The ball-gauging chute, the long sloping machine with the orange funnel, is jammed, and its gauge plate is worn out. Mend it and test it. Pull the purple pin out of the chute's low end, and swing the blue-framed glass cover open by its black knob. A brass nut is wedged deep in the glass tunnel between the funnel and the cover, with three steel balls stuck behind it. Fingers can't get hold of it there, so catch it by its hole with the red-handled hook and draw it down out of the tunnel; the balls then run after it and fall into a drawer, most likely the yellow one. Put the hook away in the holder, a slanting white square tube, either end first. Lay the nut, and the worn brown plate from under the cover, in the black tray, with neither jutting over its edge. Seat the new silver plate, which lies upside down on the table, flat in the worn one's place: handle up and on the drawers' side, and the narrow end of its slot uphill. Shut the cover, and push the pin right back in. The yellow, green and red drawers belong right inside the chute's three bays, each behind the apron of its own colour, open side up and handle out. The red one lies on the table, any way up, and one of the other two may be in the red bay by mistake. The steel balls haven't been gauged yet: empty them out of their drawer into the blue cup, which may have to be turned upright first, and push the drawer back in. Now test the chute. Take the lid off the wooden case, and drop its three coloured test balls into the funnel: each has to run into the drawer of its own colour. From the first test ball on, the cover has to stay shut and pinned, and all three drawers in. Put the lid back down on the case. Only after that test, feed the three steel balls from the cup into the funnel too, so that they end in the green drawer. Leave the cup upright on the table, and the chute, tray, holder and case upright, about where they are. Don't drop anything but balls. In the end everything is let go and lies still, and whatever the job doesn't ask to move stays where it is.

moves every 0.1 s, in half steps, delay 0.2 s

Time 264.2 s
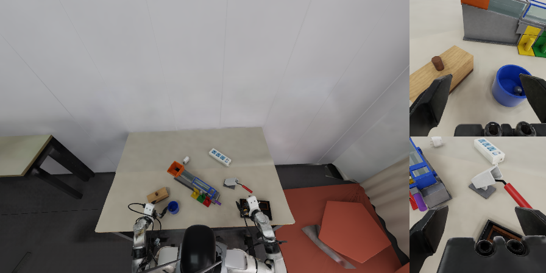C550 R549744340462544582591502541081e570726257 L433753334535542584592500461081e425741252

L528542471509506498500
L521538476506506498500
L518534478
L516530482502502499500
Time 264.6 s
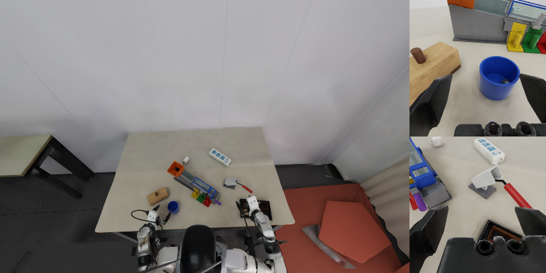C550 R549744340462544582591502541081e570726257 L438758329538535586591502459081e431744246

L513528485
L510526487500502497500
L510524487
L510524487
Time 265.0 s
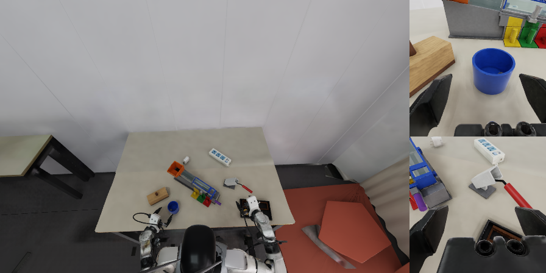C550 R549744340462544582591502541081e570726257 L439762327538533586591504458081e434745245

L510522487
L510520487499502496500
L507514489
L507510492
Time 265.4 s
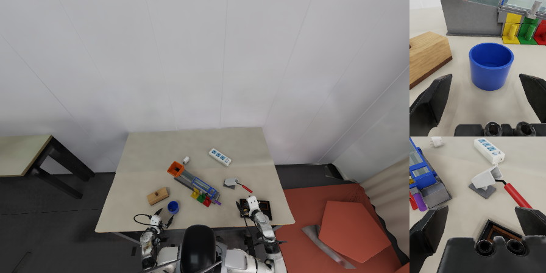C550 R549744340462544582591502541081e570726257 L440764326539532586591503458081e435745244

L507508492
L507508492
L507508492
L505506496
